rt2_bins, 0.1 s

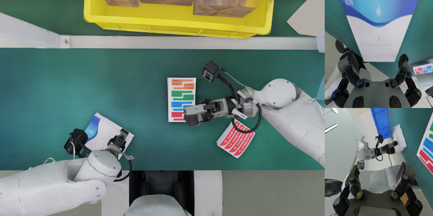R 335 -61 146, -18 98 -2, -30 -8 -95, 108. L 216 145 43, -1 0 -100, 85 -53 -1, 112. Camera 452 1 876, -13 0 -99, 0 -100 0

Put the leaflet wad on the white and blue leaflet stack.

0 128 128 128 128 128 128 22 126 126 138 128 128 129 17
